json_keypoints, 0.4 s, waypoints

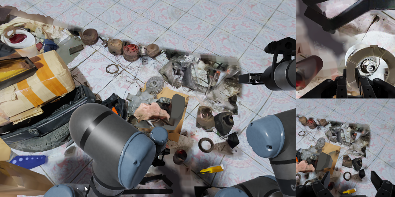R 374 -362 669, 47 0 -88, -1 -100 -1, 88. L 255 -52 124, -1 0 -100, 14 99 0, 22. Camera -16 -6 1248, 48 1 -88, 2 -100 1
{"right": {"points": [317.7, -362.1, 774.3, 375.0, -308.1, 669.0, 374.0, -415.7, 668.2]}, "left": {"points": [255.2, -52.0, 244.0, 257.5, -31.2, 124.0, 251.6, -73.0, 124.1]}}

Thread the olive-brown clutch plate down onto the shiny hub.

{"left": {"points": [254.7, -53.4, 207.5, 255.8, -39.0, 87.5, 251.8, -68.0, 87.5]}}
